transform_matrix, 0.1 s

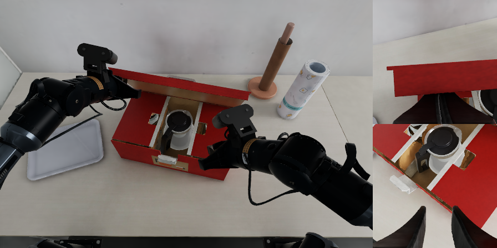R 225 -83 261, 50 38 -78, 42 -89 -17, 27. L 409 167 294, 76 -22 -61, -29 -96 -1, 0. Camera 0 -1 718, 54 -1 -84, -1 -100 1
right matrix: 0.760 0.420 0.496 0.225 0.246 -0.892 0.378 -0.083 0.601 -0.165 -0.782 0.261; gripper: 0.027
left matrix: 0.586 -0.286 0.758 0.409 -0.186 -0.958 -0.217 0.167 0.789 -0.014 -0.615 0.294; gripper: 0.000

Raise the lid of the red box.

right matrix: 0.845 0.230 0.483 0.226 0.049 -0.933 0.357 -0.082 0.533 -0.278 -0.799 0.241
left matrix: 0.562 -0.291 0.774 0.458 -0.174 -0.957 -0.234 0.155 0.808 -0.003 -0.589 0.311
